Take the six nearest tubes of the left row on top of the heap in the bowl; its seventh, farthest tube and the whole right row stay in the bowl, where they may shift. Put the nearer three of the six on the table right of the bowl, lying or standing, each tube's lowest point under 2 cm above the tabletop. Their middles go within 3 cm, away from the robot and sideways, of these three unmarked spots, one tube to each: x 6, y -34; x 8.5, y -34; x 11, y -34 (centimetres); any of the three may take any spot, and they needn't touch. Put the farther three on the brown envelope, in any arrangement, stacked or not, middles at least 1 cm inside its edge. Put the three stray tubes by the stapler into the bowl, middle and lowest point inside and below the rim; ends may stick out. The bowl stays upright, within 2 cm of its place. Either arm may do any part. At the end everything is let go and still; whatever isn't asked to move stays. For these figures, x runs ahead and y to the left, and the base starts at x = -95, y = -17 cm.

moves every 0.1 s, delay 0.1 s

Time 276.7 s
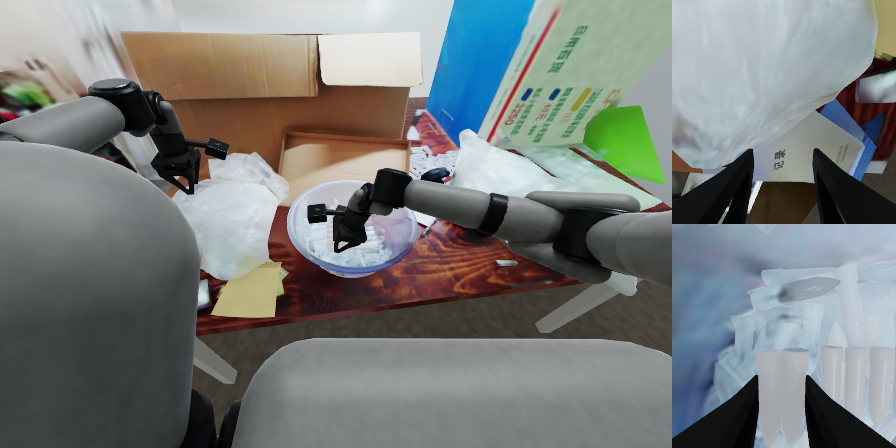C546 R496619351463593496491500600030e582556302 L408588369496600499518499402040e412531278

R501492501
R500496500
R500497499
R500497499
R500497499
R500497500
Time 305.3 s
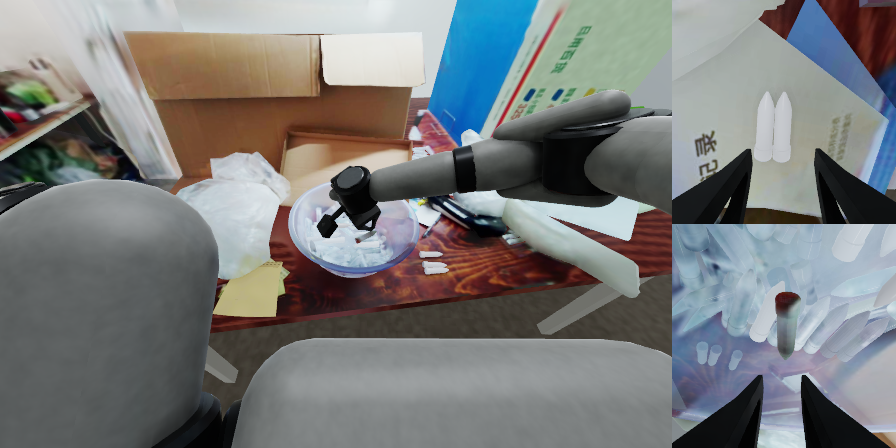C546 R519607362539590519456501590026e567527308 L372615346510599502517501402042e408536270

R546467501501503498505 L539446506
R558484500500504498505 L552462508
R562495498499504499506 L563478509
R562499497499503499500e531482476 L564485511
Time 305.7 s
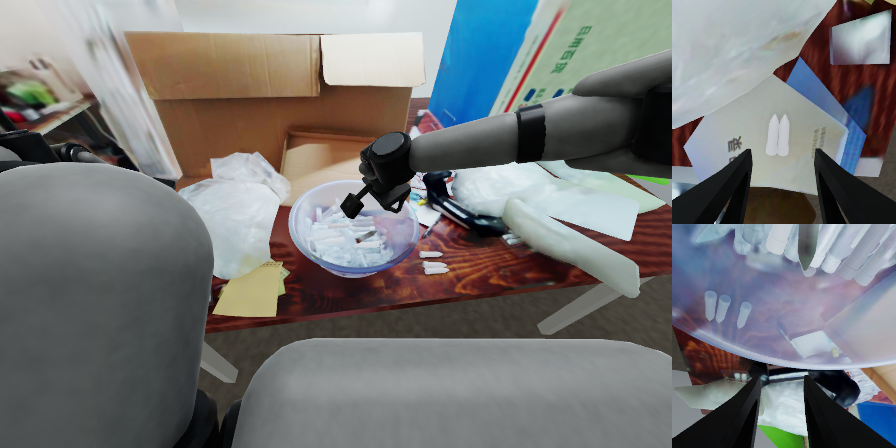C546 R539598363540590519458500591031e578516301 L393601349510600501517499401042e407523264

R561500496499503499506e527483476 L565488510
R559496498500503499505 L566486513
R560497498501503499506 L569488514
R560499497500503498500 L570490515
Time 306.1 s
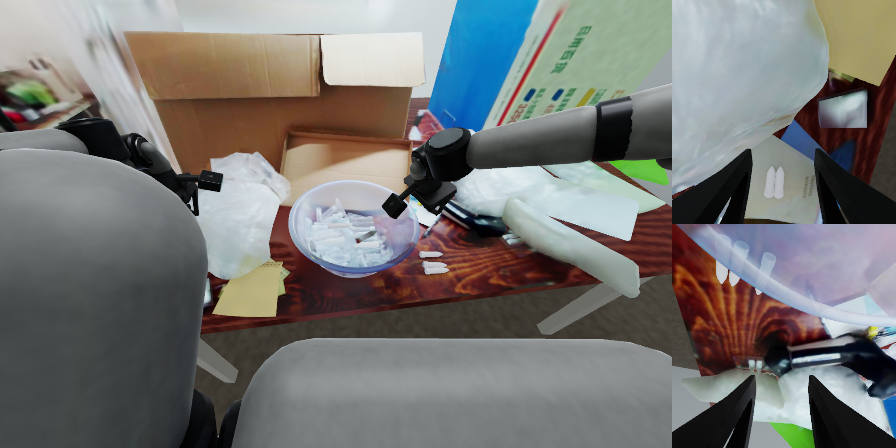C546 R562598363542589517462500593038e589512291 L419598352510599501518499402042e409522266

R560502497499503498505 L569491517501502501500
R559502499 L568491518500503503500
R561509501501503498505 L570493519500504503495e515525538
R560518501500504498500 L571493521500505504495e522523543
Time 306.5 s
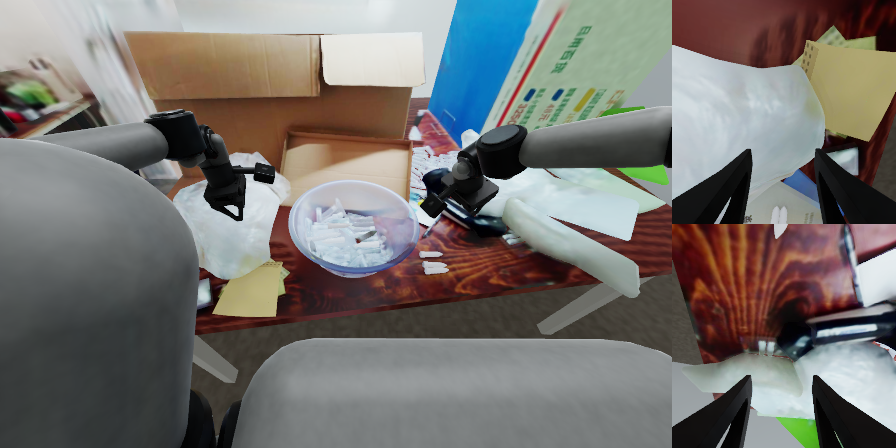C546 R585598364543588517464499593043e597511284 L445597358506600501517500401041e413528277

R553530501499503497500 L571495520500505504494
R548535503500502496500 L571493523500505504500
R543539504500502496500 L567496525500504504495
R540542505500502496500 L567501523500504505500
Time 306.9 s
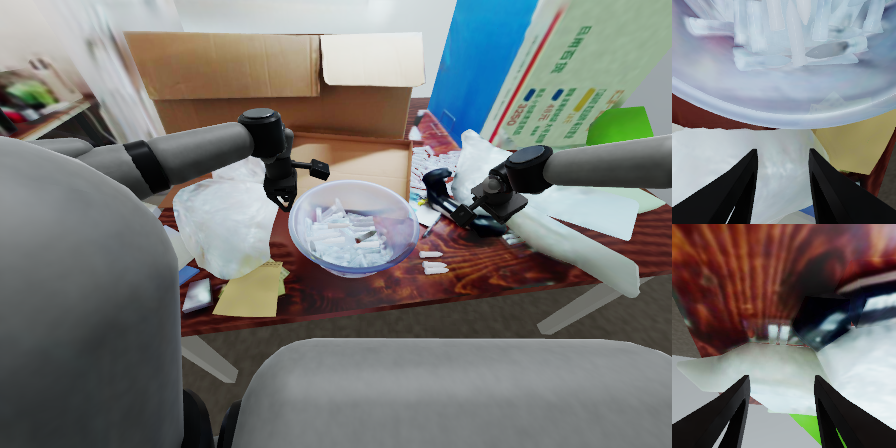C546 R607611365549586516469500595044e599518285 L471598367500600500511500401033e426535293

R532541508 L557520517500503503500e548503534
R526540510500499498500 L547535514501502502500e543511526
R521534509 L525539509
R516531508 L512538505
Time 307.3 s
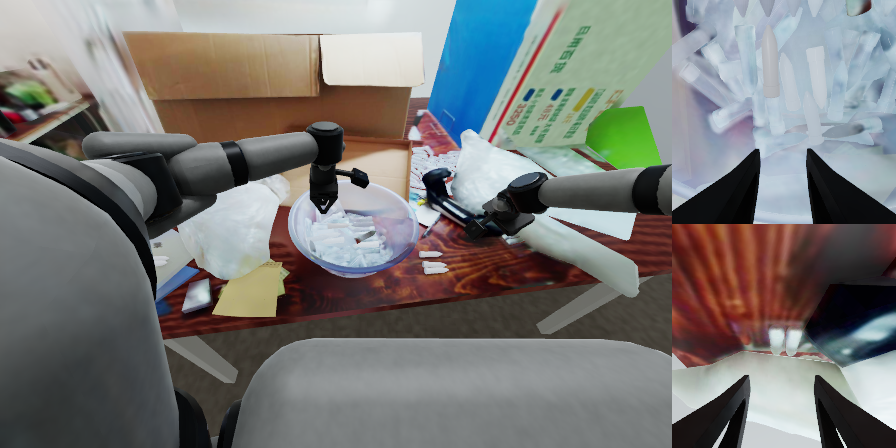C546 R621626369553583516470500595044e598528290 L490610373496600501507501400031e441540304

R508522508 L503533500
R505516506 L500525500
R500509503 L501509502
R498503501 L502500503
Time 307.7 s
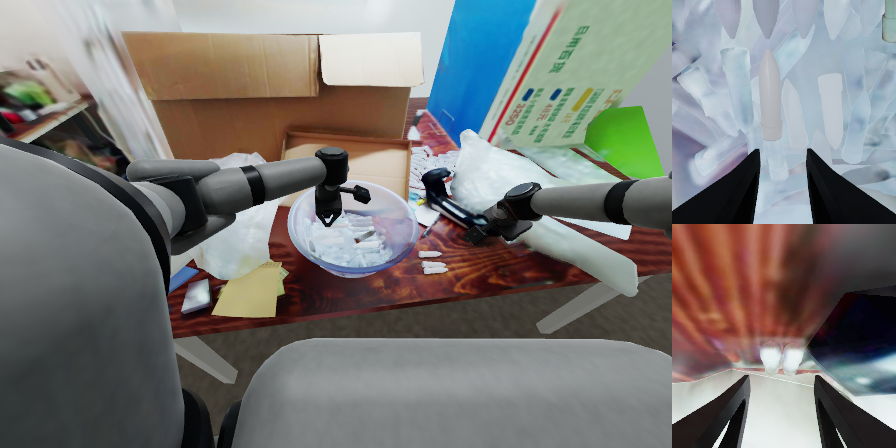C546 R624633372552584516470500595044e597535293 L490621372496600500508500400031e444547305

R498500500 L501496503
L500496503
L500496503
L500496503
L500497502
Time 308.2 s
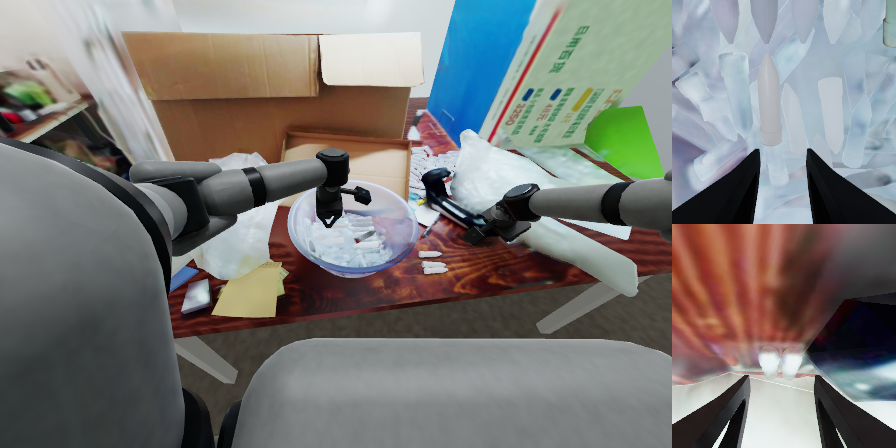C546 R624633372552584516469501595044e596535293 L490621372496600500508500400031e444547305

L500497502
L500498501
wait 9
R507504501 L499503501
R514508502 L498508501
R517510502 L499510501
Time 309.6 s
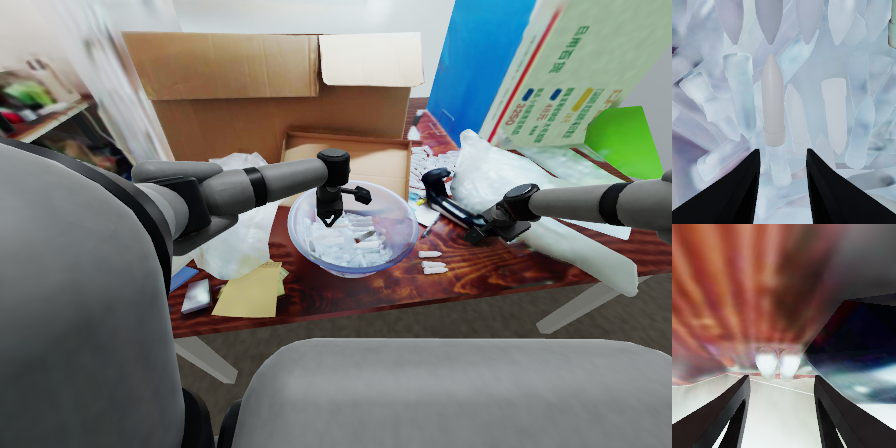C546 R626634373552584517469501595044e596537294 L490622373495600501508502400031e445548305

R515510502 L500511499499499499500
R507509502 L501508500
R503508501 L500506500
R502507499 L500506499
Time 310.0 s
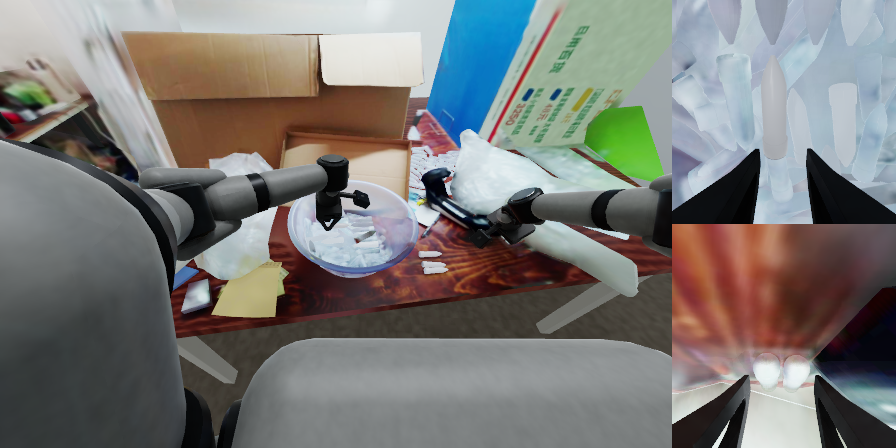C546 R631639374552584516469501595044e594541295 L490626373495600500509501400031e445550305

R502505499 L501506500
R502502499 L501504500
R500501500 L501502500
R500499501500499500495 L501501500500500500495
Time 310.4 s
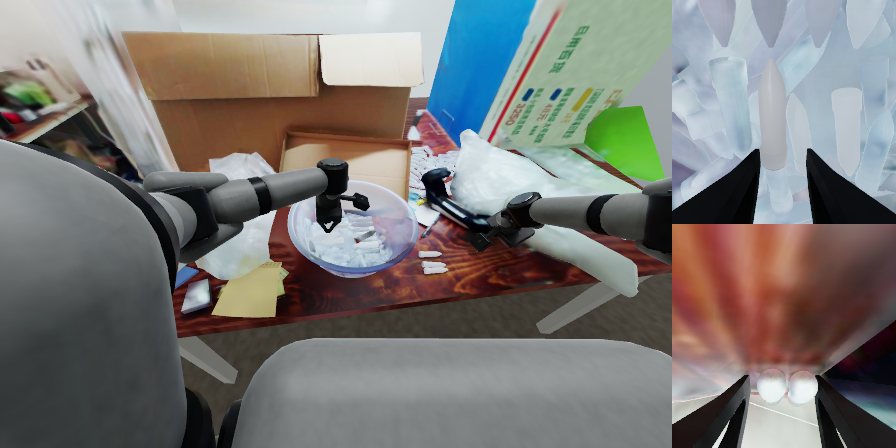C546 R631640373552584516469501595044e594542296 L490627373495600500509501400031e446551305

R500499501500499500495 L501501500500500500495
R500498501500500501494 L500500499499500500494
R500498500500500501494 L499500499499500500494
R500498500500500500494 L500500499499500500494
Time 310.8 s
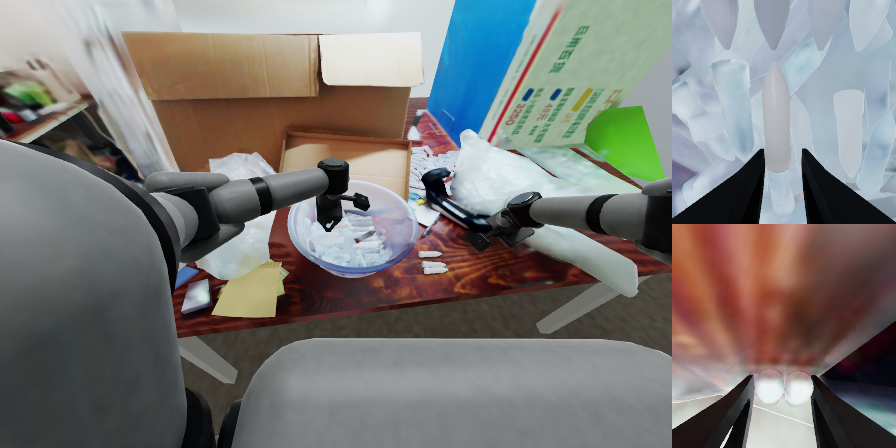C546 R631640374552584516468501595036e594542296 L490628373495600500509501400021e446551305

R500499500500500500494 L501499499500501500494
R500498500500501500494 L500499499500501500494
R500499500500500500495 L500499499500500500494
R500499500500500500495 L500499499500500500495
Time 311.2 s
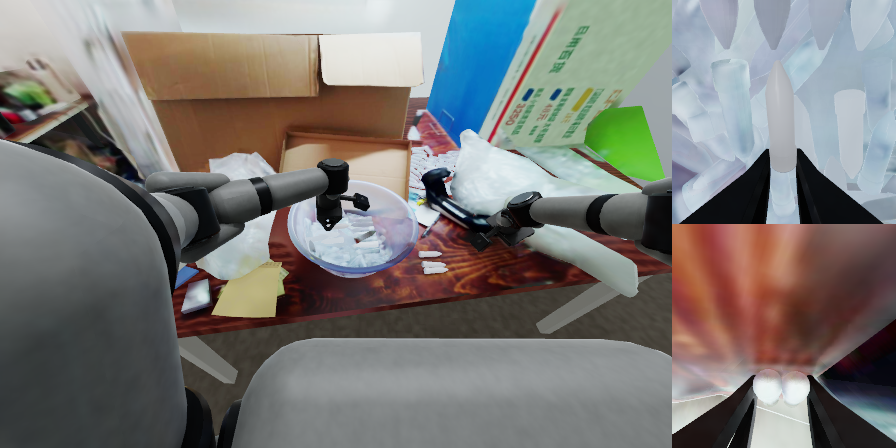C546 R631640374552584516468501595033e594542296 L490628374495600500509501400017e446551305

R500499500500500500507 L500499499500500500495
R491495493 L500491499500500500507
R482491487 L500484499
R477481483 L500476500
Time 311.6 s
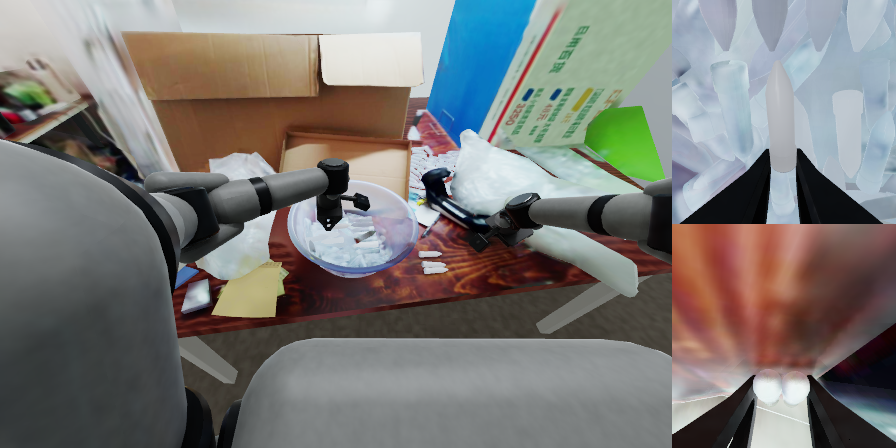C546 R626640371551584518467501594033e595539294 L490627373495600500508501400017e445550305

R484469481 L499471500
R493467485 L500473500
R498472489 L499480499
R500485493 L499490498
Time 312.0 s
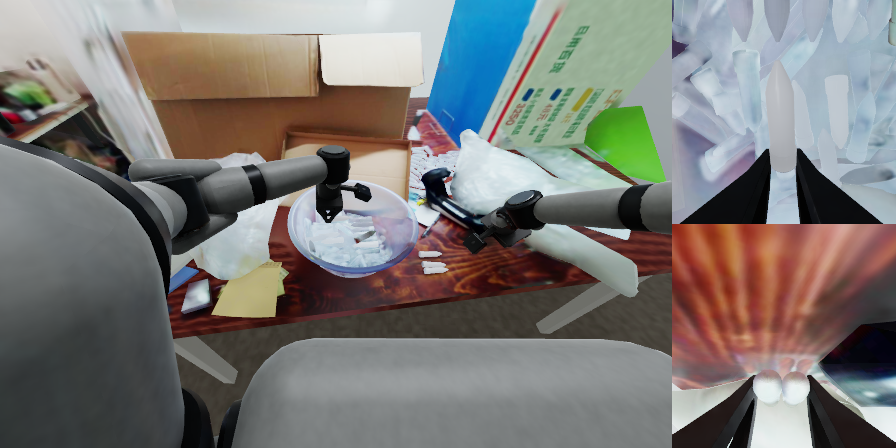C546 R620631366551584518467500594033e599531289 L490618374495600502508502400017e444546305

R501494496 L499495498
R502497498 L500497497
R502498497 L500496498
R502498497 L501496498
R502498497 L501496498
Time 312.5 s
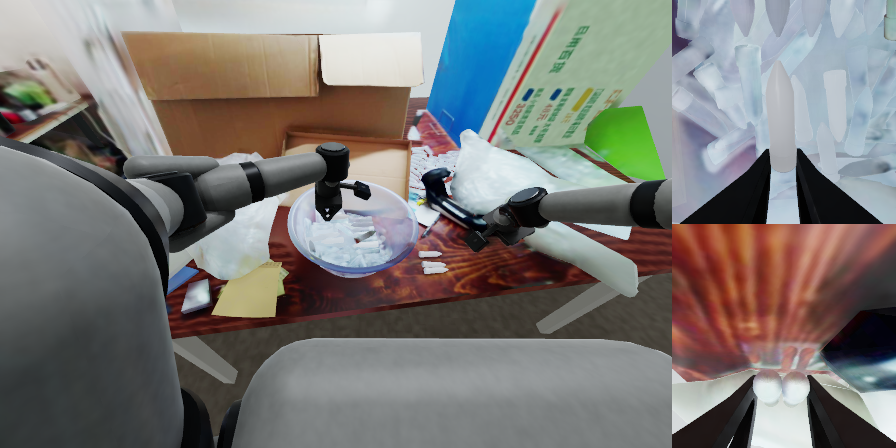C546 R620630365551584518467500594033e600529288 L490618373495600501509502400017e444545305

R501498498 L500497499
R500498499 L500497499
R500498500 L500498499
R500498500
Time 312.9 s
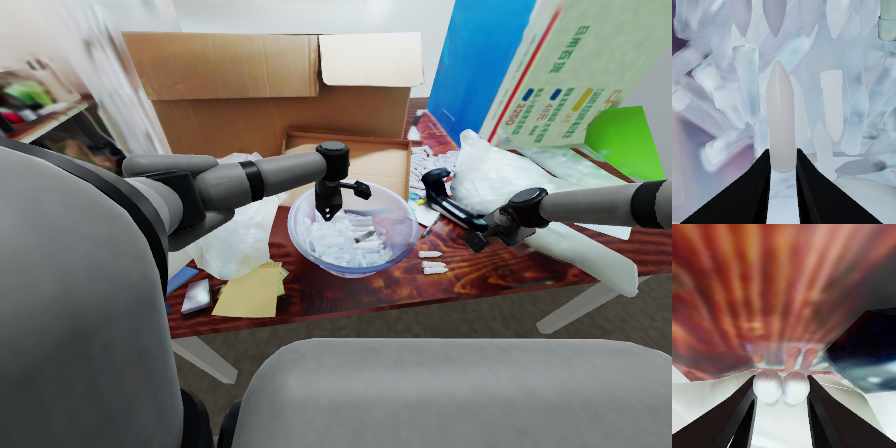C546 R620630365551584517467501594033e600528288 L490617373495600501509501400017e443544305

R501498500
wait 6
R495488499 L499486500
R492478498 L497473501
R487459499 L484454500
R484447499 L472444497
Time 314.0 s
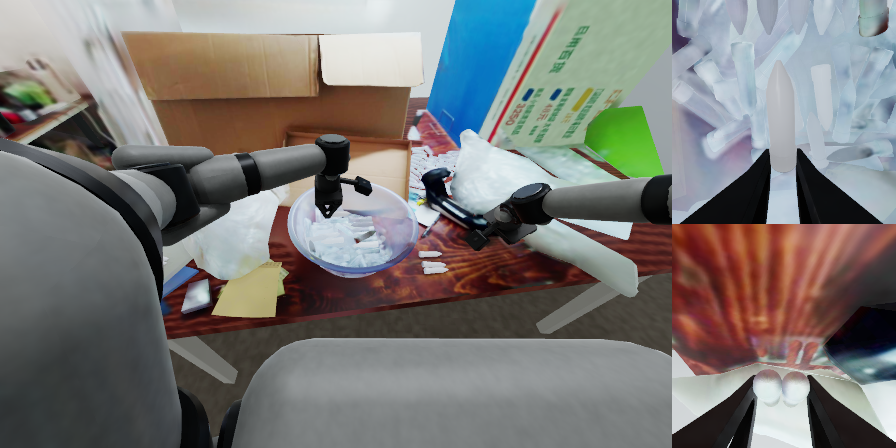C546 R617623363551584516467502594033e601523285 L489609371495600499507500400017e440539303

R477440500 L449457492
R473439500 L434474487e458466465
R460450502 L425492480e457472459
R450461504501499500500 L424498480
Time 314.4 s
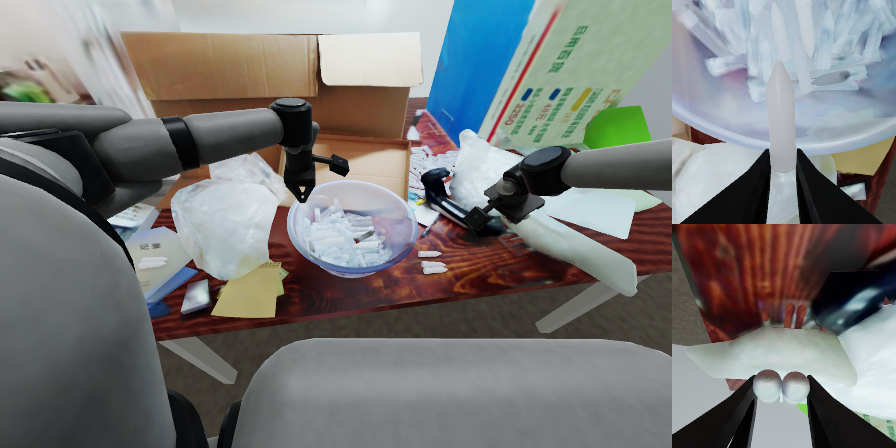C546 R606600362552584516469501595033e600512281 L467596365495600500508500400017e427527292

R439479506500497501500 L427499480
R431492507500495502500 L428502478
R430498508500495502500 L427501480
R431499508499496501500 L427501480501498499500
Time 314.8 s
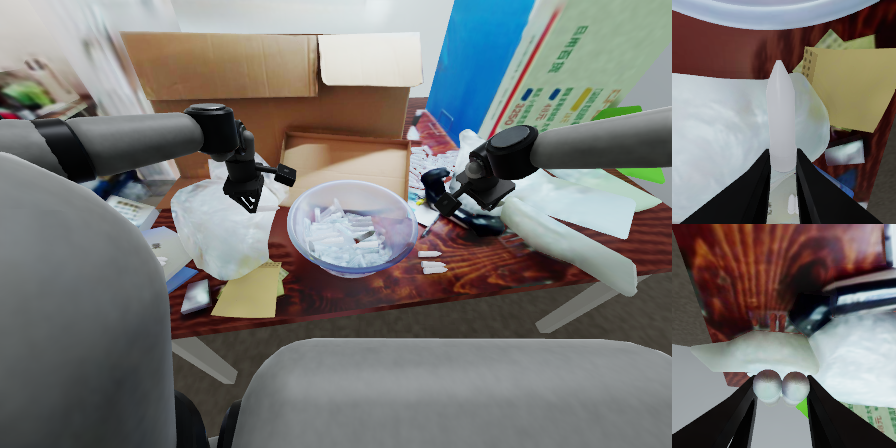C546 R582596363551585517465502594033e594509286 L439596356495600500508500400017e415520275

R430498510500496501500 L428503481501497499500
R429499509500496502500e471510530 L425505481501496499500
R430499508499497502500 L424506481500496499500
R432500509499497501500 L425506481500496499500
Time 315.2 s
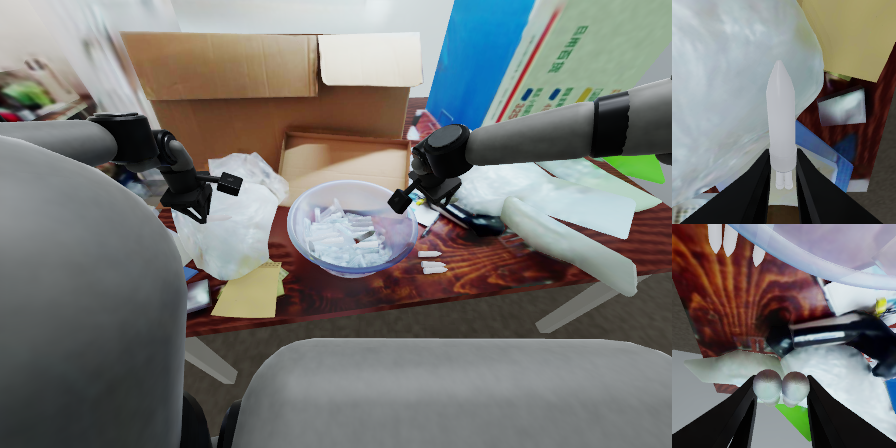C546 R554595366548586518462502592033e582512296 L411597348498600499510500400017e411516264

R432499509500496501500 L427506482501496499500
R431499509501496501500 L428506481501496499500
R432503508500496501500e448505519 L429511481501496499500
R432507508500496502500e444507516 L431517481501496499500
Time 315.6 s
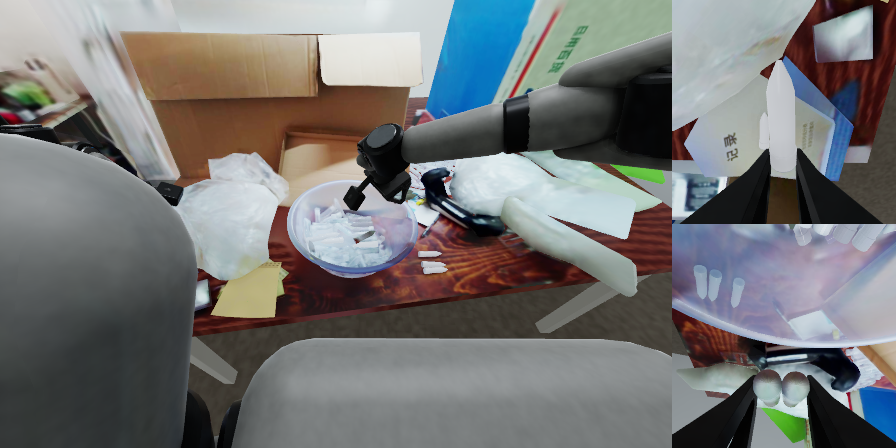C546 R529596370547586519459503591033e566517305 L383599341499600500514500401017e409517261

R444525507501496502500 L446539483
R457543505502497501500 L461557488
R478554499 L484568494
R491550499 L498567496
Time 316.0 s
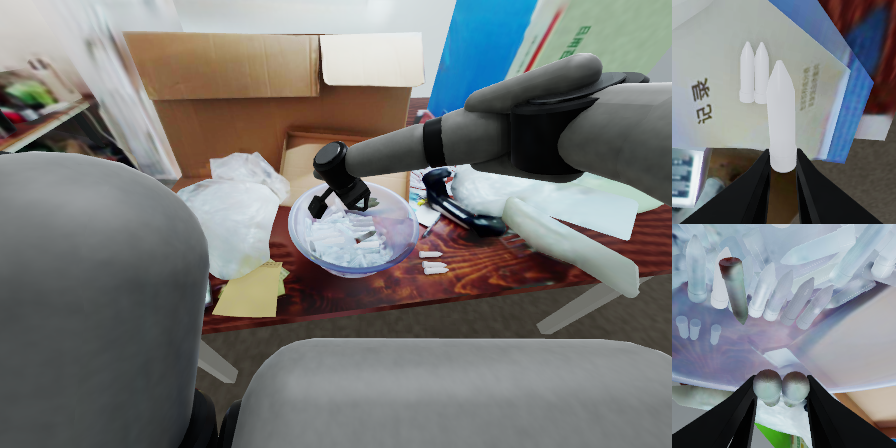C546 R511610370545587520456502590033e551526310 L364616336500600501518500402017e408527266

R498536502 L503550500
R499526503e490514501 L501537500e501528507
R498515502e491506500 L499522500e500519503
R493507501 L498515496
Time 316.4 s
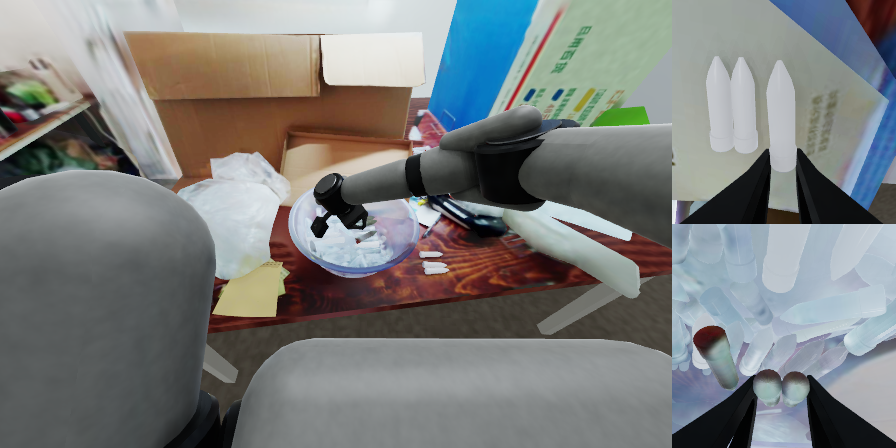C546 R514622371546586520457502590033e548534311 L365631338501600501517501402017e408538271

R494502502501499501514 L499508497500500500514
R497500502501499501513 L499505498500500500513
R498500502501499501508 L497501499500500500508
R498499503 L498501499
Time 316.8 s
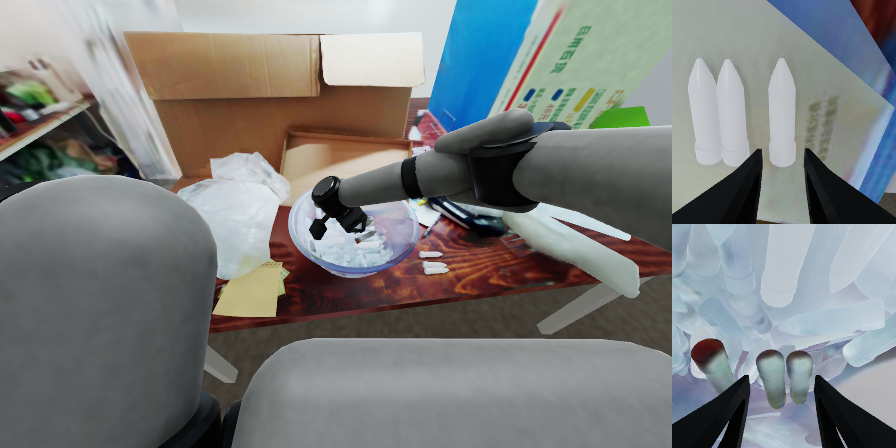C546 R513622371546586521456502590045e547534311 L366633337502600501518500402028e408540271

R497499503 L498502498
R497499502 L498502498
L499502498
hold
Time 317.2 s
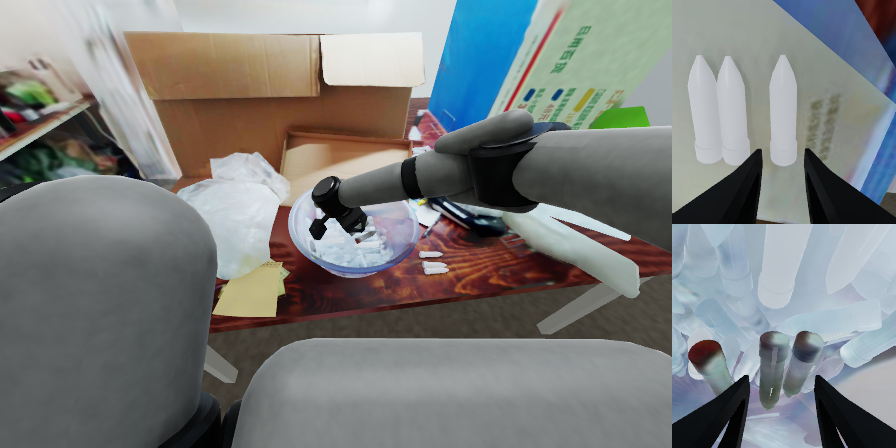C546 R512622371545586521456501590045e547535311 L365634336501600500518500402028e408540272

hold
hold
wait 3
R501491500498502504500 L501490500
R501483499497503507500 L503482499
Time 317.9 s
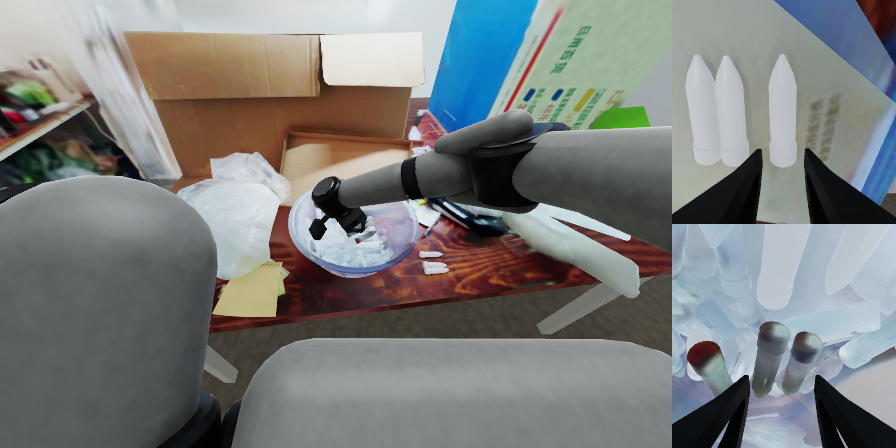C546 R512622371544588520456501590045e549533311 L365634336501600500517500401028e408539271

R503469498495504513500 L504467500
R505460498494505517500 L504454504
R508454500494506518500 L503446505
R510455499493506518500 L504447502
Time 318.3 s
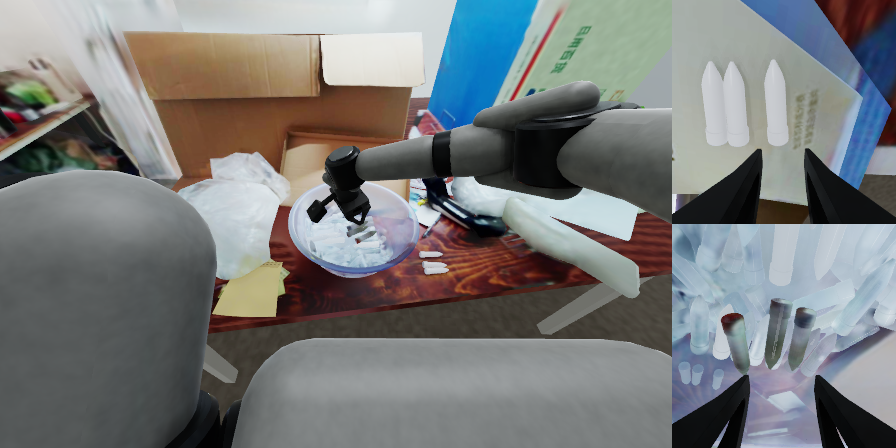C546 R512609370524597509462500593045e560527310 L368621336501600500517500401028e407531267

R507461497493505516500 L505456500
R506467497494504514500 L504462500
R504477496495503510500 L504472500
R503484496496502506500 L504479500
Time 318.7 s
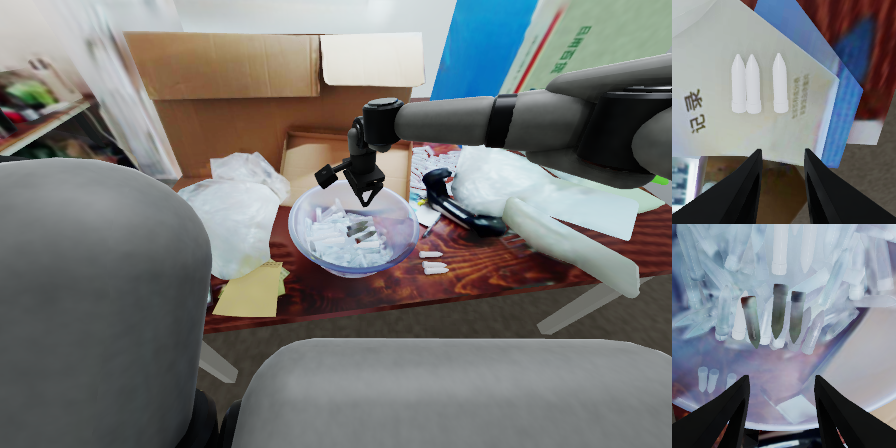C546 R513595370503600502469499595045e571522307 L369607336500600500517500401028e407522263

R501491495497500503500 L503489500
R498495495 L502494500
R498498496 L502496499
R499498496 L502496499
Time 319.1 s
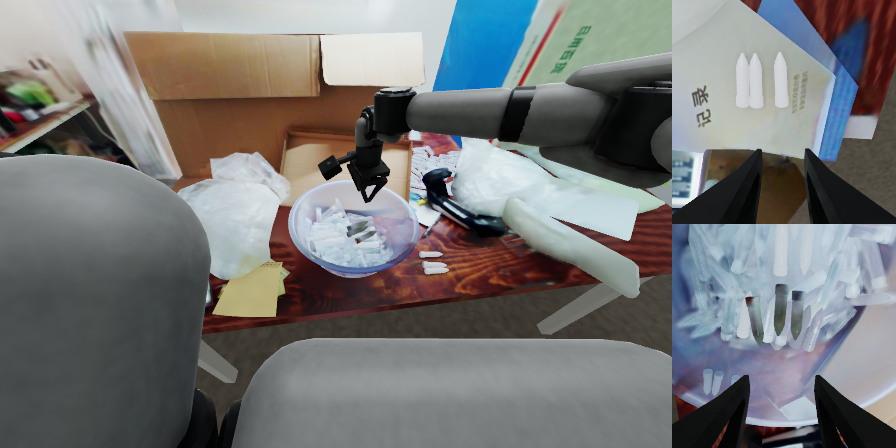C546 R514594369500600501469500595045e573521306 L369605336500600500517500401028e408520262

R499498496 L502496500
R499498497 L503496500
R499498498 L502497500
R499498499 L501497500
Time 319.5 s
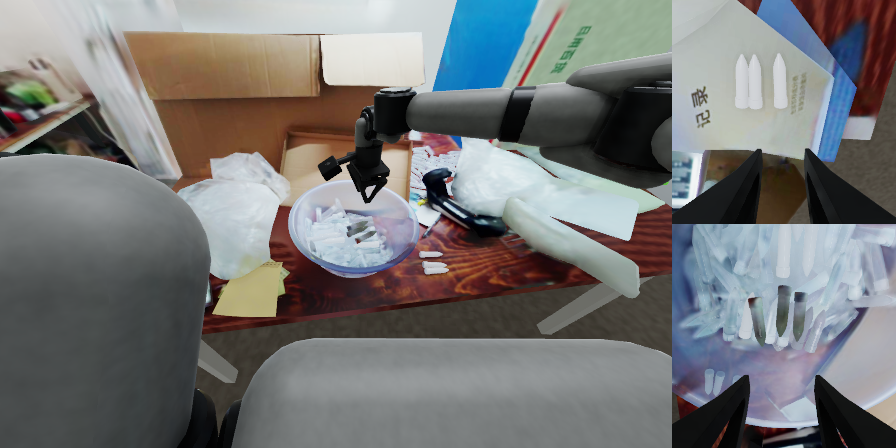C546 R513594369500600500469500595045e573521306 L370605336501600500517500401028e408520261

R500498499 L500498500
hold
hold
hold
